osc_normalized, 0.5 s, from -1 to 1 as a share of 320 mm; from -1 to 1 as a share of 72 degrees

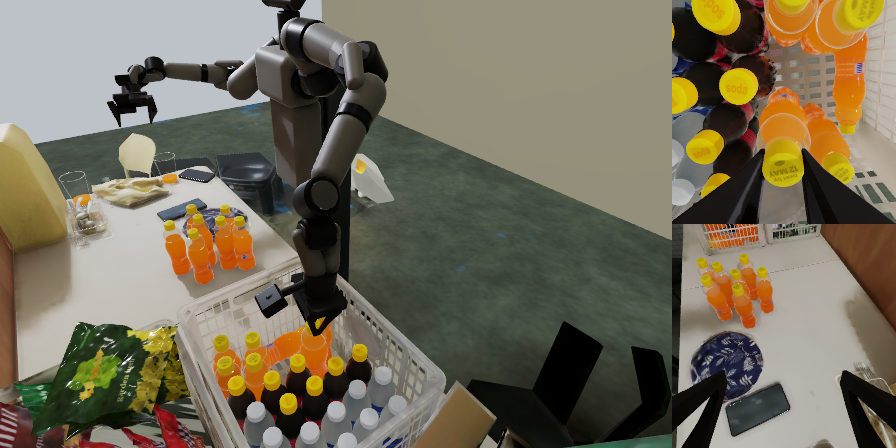R 421 -353 353, 22 80 -56, 96 -27 0, 89. L 336 582 215, 13 -3 -99, -12 -99 1, 27. Base. Camera 578 999 772, -47 -68 -56, -82 57 0

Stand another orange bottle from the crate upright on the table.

[0.000, 0.000, 0.000, 0.000, 0.000, 0.000, -0.98, 0.000, 0.009, 0.355, -0.003, 0.002, -0.103, 1.00, 0.000, 0.000, 0.000]
